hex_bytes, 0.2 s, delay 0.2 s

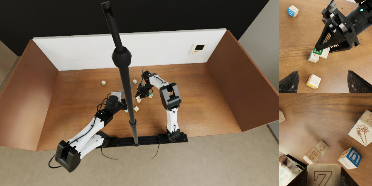R -17 894 503, -59 77 -24, 81 57 -18, 31. L -91 798 420, 51 50 70, 84 -46 -28, 61. Camera 995, 0 86 52, 100 0 0

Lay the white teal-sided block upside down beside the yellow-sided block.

6CD75A7969246F594CCD782385D84972A8AF766563
